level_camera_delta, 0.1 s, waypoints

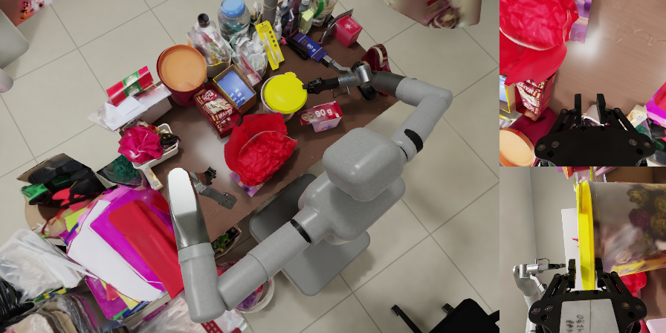R 226 1301 717, -98 3 -18, 3 100 -4, 24. L -140 1177 298, 19 94 28, -53 34 -78, 19. Camera 1467, 0 96 28, 100 0 0

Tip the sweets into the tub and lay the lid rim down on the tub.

R500500501501500500508 L501501500499500500499
